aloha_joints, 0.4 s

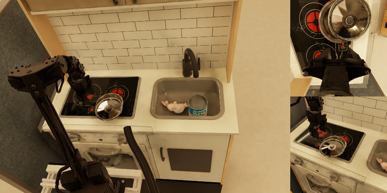R joints 20 23 17 5 49 -71, 305 114 64, 1 0 -100, -100 3 -1, 39. Camera -191 -258 715, 60 21 -77, 14 -98 -15
[0.342, 0.398, 0.304, 0.084, 0.856, -1.244, 0.77]

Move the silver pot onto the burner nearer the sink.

[0.354, 0.400, 0.300, 0.081, 0.862, -1.229, 0.79]
